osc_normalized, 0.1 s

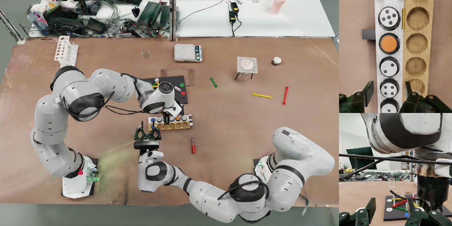R 208 147 170, 100 3 1, 3 -100 0, 56. L 301 52 30, 0 1 -100, -100 -7 0, 55. Camera -300 28 1286, 45 0 -89, 0 -100 0

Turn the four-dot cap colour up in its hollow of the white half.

[0.000, 0.000, 0.000, 0.000, 0.000, 0.000, -0.27, 0.000, 0.003, -0.002, 0.000, 0.000, 0.000, -0.26]
